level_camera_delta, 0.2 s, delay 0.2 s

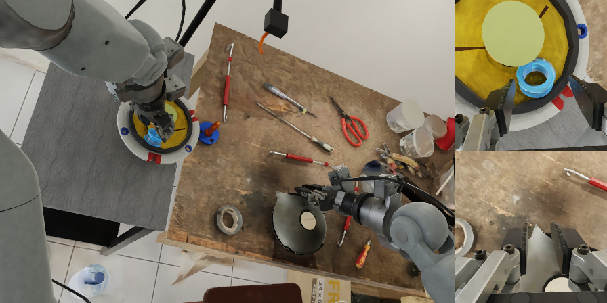R 589 784 270, -20 88 43, 91 0 41, 24. L 229 814 360, 38 92 -4, 67 -30 -68, 51. Camera 926, 42 84 35, 90 -44 0

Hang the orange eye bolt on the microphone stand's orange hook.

R500500500500500500499 L501494500500500499501
